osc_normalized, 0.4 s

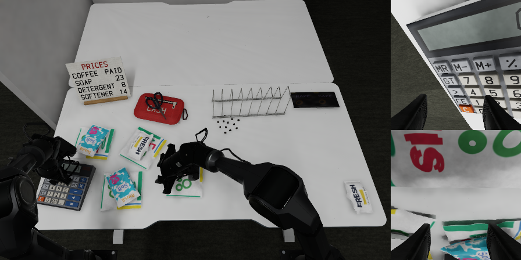R 284 128 55, 2 53 -85, -100 5 0, 52. L 272 499 73, -7 42 -90, -48 -81 -34, 51. Camera 14 -7 861, 48 2 -88, 0 -100 -2

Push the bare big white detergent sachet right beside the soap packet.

[-0.001, -0.004, -0.002, 0.000, 0.000, 0.000, -0.04, -0.002, -0.003, 0.001, 0.000, 0.000, 0.000, -0.04]
